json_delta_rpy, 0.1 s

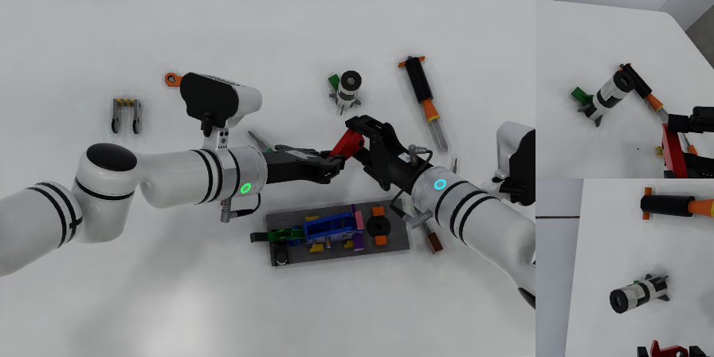R 418 -74 92, 62 44 -64, -63 -20 -75, 41. L 392 -35 96, 21 -74 -64, -49 -65 58, 12. Camera 168 60 929, 24 -1 -97, -6 -100 0

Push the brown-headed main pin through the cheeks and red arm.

{"right": {"position": {"x": -7.6, "y": -4.6, "z": 7.6}, "grip": 0.77}, "left": {"grip": 0.00}}
